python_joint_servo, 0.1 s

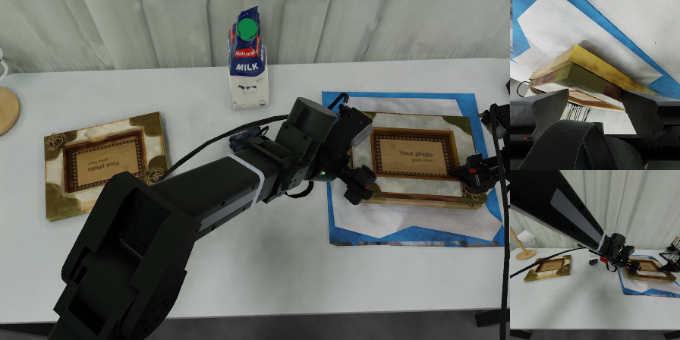R joints -22 137 93 -32 -31 -37, 478 -357 55, 37 40 -84, -38 89 26, 67. L joints -35 154 112 -5 24 3, 473 -164 54, 25 -72 -65, 77 55 -31, 66. Camera 152 -5 702, 44 3 -90, 3 -100 -2
right.servo_j([-0.391, 2.397, 1.620, -0.562, -0.540, -0.651])
right.gripper.move(0.067)
left.servo_j([-0.603, 2.695, 1.956, -0.093, 0.424, 0.056])
left.gripper.move(0.066)

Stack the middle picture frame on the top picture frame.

right.servo_j([-0.389, 2.404, 1.633, -0.578, -0.564, -0.664])
right.gripper.move(0.065)
left.servo_j([-0.610, 2.694, 1.949, -0.089, 0.446, 0.062])
left.gripper.move(0.065)
